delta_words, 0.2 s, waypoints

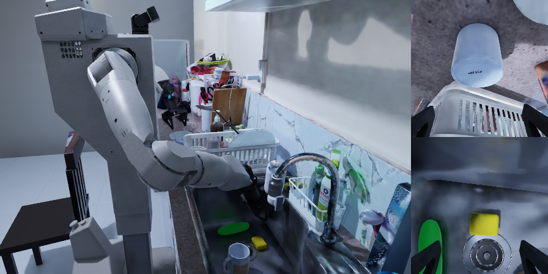R 220 674 945, 39 91 13, 31 0 -95, 78. L -148 464 1457, 32 89 -33, 73 -1 68, 88. Camera 826, 0 34 94, 100 0 0

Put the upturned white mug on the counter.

done
